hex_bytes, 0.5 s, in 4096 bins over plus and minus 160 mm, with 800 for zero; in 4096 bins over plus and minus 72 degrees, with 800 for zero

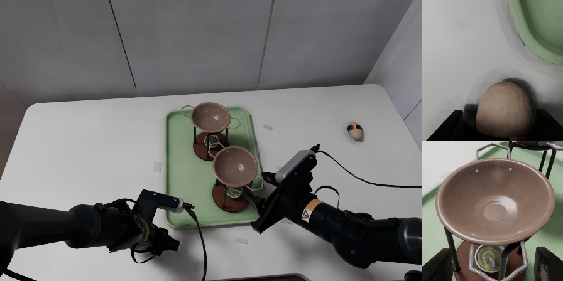R 99 558 262, -59 50 63, 73 0 68, 56. L -141 680 184, 5 98 17, 96 0 -26, 46. Camera 699, 0 83 56, 100 0 0

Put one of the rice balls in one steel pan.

90F9776D779C7BE84F6B89AA8E74A87D084A87EC69
